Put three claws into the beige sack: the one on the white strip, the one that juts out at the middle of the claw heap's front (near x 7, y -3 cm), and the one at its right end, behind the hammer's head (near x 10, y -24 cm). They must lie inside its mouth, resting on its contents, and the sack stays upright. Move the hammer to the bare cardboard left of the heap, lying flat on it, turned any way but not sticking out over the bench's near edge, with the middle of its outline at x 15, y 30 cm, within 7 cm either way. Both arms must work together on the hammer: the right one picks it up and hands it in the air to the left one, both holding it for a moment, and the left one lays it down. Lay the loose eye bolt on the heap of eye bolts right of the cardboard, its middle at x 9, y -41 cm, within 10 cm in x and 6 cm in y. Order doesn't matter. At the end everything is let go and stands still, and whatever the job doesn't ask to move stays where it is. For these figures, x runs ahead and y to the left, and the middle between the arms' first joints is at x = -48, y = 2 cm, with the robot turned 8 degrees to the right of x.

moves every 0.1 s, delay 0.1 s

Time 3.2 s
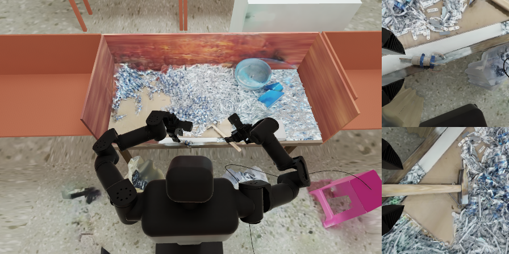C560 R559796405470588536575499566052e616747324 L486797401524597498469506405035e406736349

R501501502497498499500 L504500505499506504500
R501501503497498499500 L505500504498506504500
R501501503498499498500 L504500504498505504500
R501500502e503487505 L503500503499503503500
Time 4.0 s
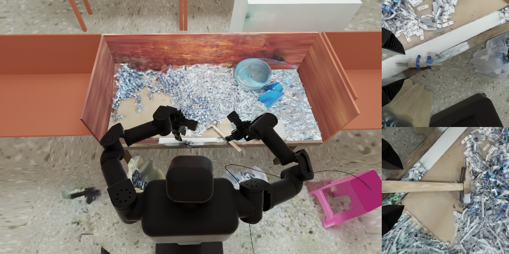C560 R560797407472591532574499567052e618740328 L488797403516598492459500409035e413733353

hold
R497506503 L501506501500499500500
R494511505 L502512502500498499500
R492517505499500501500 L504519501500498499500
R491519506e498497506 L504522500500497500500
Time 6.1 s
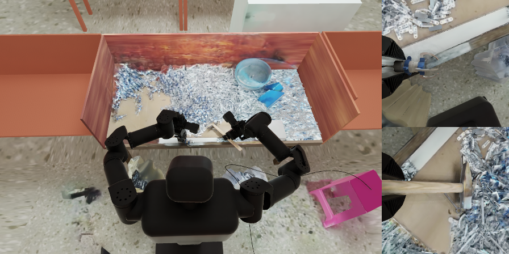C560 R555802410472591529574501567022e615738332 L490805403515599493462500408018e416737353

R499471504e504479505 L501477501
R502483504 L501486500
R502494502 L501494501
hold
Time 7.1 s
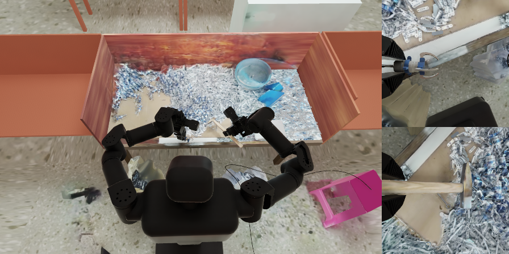C560 R554793411472590532575500566022e616733334 L489798402516598494465500406018e414735353

R488497499504503502490e504496497 L485505474500494500490
R486497499505504502490e505494497 L483505472500493500490
R487497498504504501490 L481505471500492500490
R484497498505504502490 L481506472500492499490
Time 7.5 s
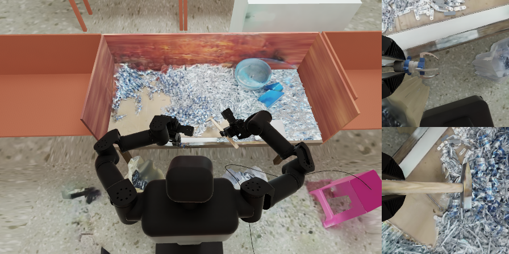C560 R549791411471587539578498562022e617733332 L482800392517599495475500403018e405737347

R483497498505505502490 L480508473500492499490
R482496496505505502490 L478511478500492500490
R481495498506505503490 L477514482500492500490
R480496497506504503490 L474518487500492500490
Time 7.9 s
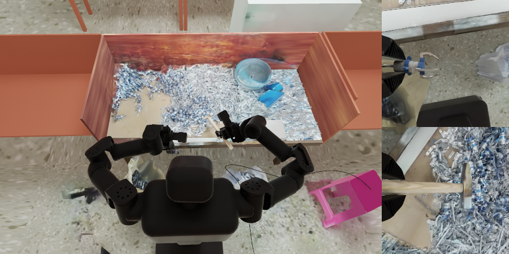C560 R543790410473583548583495555022e617735331 L473803382517598498487500401018e397740339

R481496496505504503490 L473520489500492500490
R481496496505505503490 L472521491500492500490
R481496497506505502490 L473521491499492499490
R480496496505505502490 L472521491499491499490
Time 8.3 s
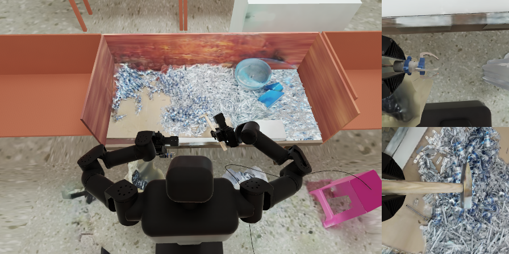C560 R536788410474578557587493548022e616739330 L461811379518598500499500400018e389743330

R480497496505505503490 L472521491500491500490
R480498496505504503490 L472521490500492500490
R481498496505504502490 L473521490499492500490
R480498496506505502490 L472521491499491500490
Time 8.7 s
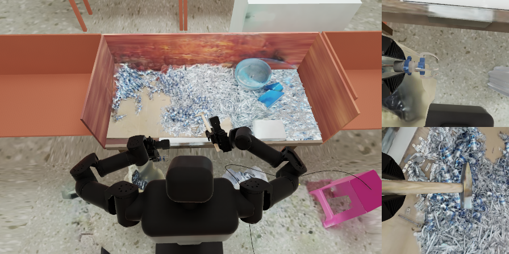C560 R528786409476572565591493541022e613744331 L450819376518598502511500401018e384745320

R480499496506505503490 L472522491499491500490
R480501495505504503490 L471522491499491500490
R481500496505505502490 L471522491500491500490
R481500495505505502490 L470521492500491500490
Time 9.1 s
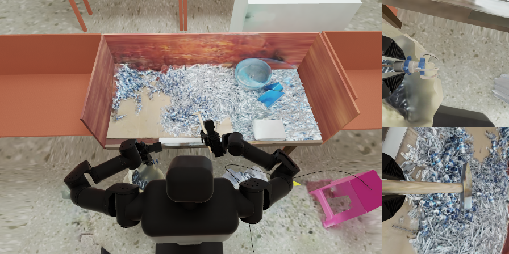C560 R521785408480565573594492533022e608751331 L439827373518598504524500403018e380745311

R480501495505504503490 L470522491499492500490
R480502496505505503490 L470522492499492500490
R480503496505505503490e479523496 L470522491499491500490
R480503495505504503490 L473524492500492501490
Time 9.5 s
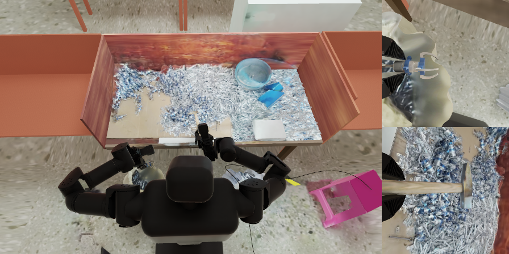C560 R513785407483558580597493525022e601758331 L427836370518598506535499406018e377744304

R482504495505505502490 L476526493500494501490
R482503496505505502490 L483529494499496500490
R480504495504505502490 L485532496
R481503496505505502490 L490535497
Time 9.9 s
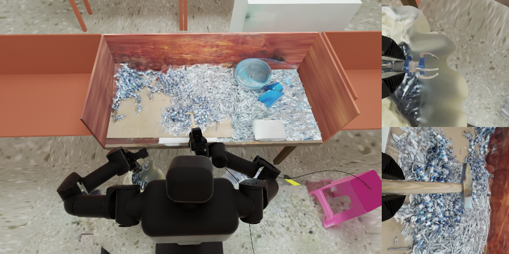C560 R506785406488551585598494517022e593766330 L419846369517598507542500409018e376745300

R481503496505505503490e474521488 L491537495
R482504496505505503490e473522486 L492537495
R483504496504505502490 L493537496
R484504497504505502490 L495538497
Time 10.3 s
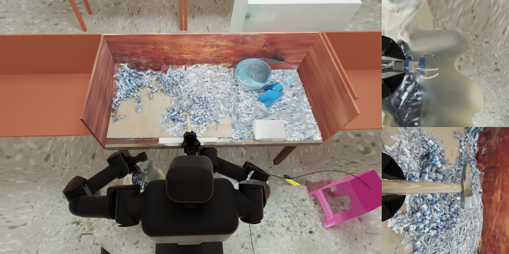C560 R498786405493543590599497510022e583774327 L415860368517598508542500409018e380751300

R485503497504504502490 L497535497
R491503497502503501490e482512486 L497523496
R493502498502502501490e484512484 L498518497
R494502499502502501490 L499518499
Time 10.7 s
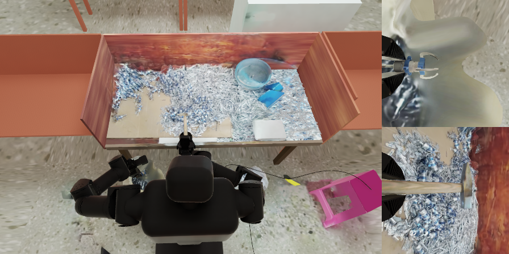C560 R493786404496538592600498505022e575778324 L414871368517598507542499409018e384757301

R495502499501502501490 L501518498
R495501499501502501490 L499515498
R497500499e491506491 L499509499
R497501499e491506489 L499507499
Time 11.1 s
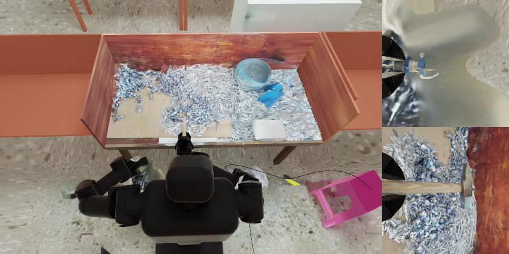C560 R491787404498536593600499502022e572780321 L414877367517598507542499409018e387761302

R497501499501501501490 L500508500
R497499500 L500509500
R496500499501501500490 L500508500
R495500499 L500508500
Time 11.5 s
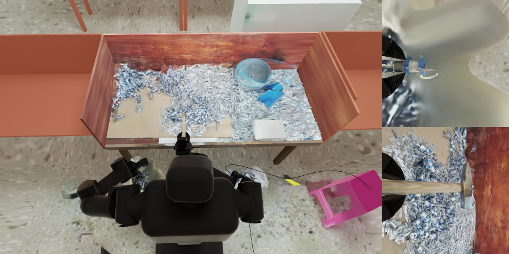C560 R490787404499535594600500501022e569781318 L414880367517598507542499409018e388762302

R496501499501501500490e491505491 L500506500
Re494504491 L500504500500500500514
R500502499 L499501500500500500513
L500500500501500500511
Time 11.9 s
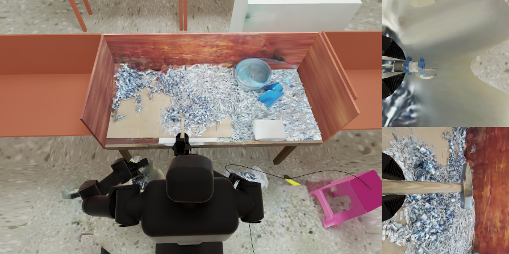C560 R489787404500534594600500500022e566783317 L414882367517598507543499410022e389763303

L500500500501500500505
hold
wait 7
L500486500
L500472500
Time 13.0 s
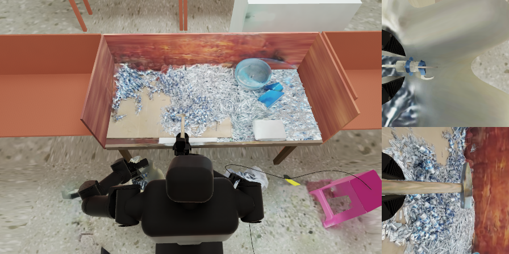C560 R489787404500534594600500500022e567783316 L414881367517598507543500410030e388762302

L501457502
L504450501
L507444502
L510442502
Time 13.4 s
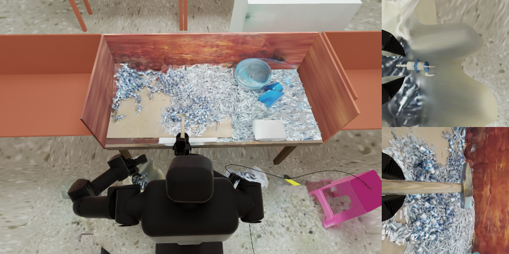C560 R489787404500534594600500500022e567783316 L414864368516598507543500410030e381754299

L515442504501499500520
L518443507501497499520
L523444510503495498515
L525445512504492499506
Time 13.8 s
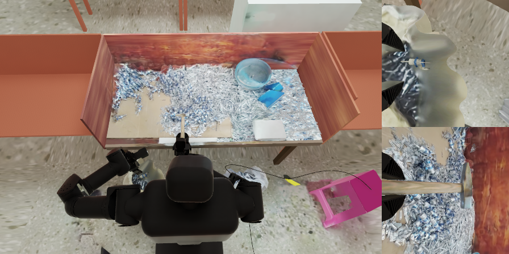C560 R489787404500534594600500500022e567783316 L420841368517598508547499412047e377746299

L529446513504491498500
L532447515505490497500
L530447516506488497500
L531447515506488497500
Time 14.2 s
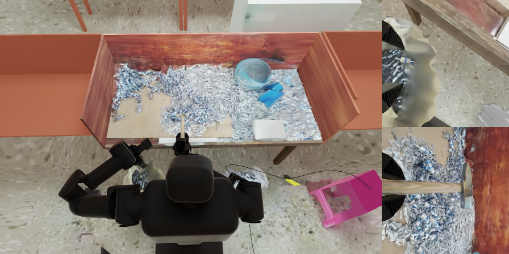C560 R489787404500534594600500500022e566783316 L431821372518597515559502419050e379748303

L529441519506486498500e500469545
L533432521506484498500e503467548
L538425526506482497500e504462550
L531433523505485497500e503465540
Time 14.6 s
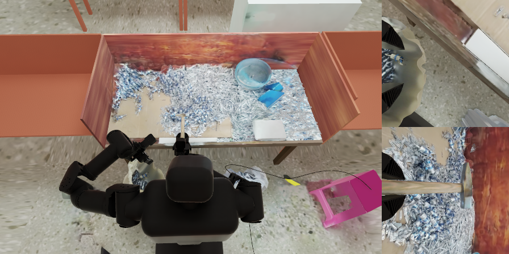C560 R489787404500534594600500500022e566783316 L439812375518596521567504426050e379743312

L529430529505482498500e504463540
L528434535505481498500e508467539
L526442538505481498500e511473537
L524453537505483499500e513479532
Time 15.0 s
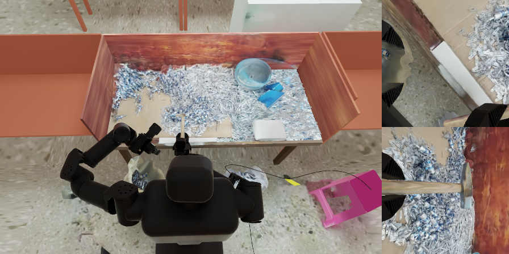C560 R489787404500534594600500500022e566783316 L451792384518594530580504440050e381735323

L522465531504487499500
L523470527504488498500
L523470528504488498500
L524470527504489498500
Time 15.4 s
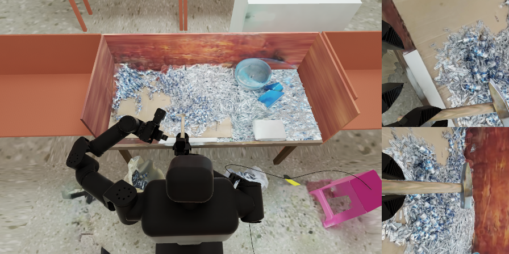C560 R489787404500534594600500500022e566783316 L461777397513591539591505458050e387729334

L524469528504489498500e516477523
L525473525504488498500e515475521
L524476523505488498500
L528488515504489498500
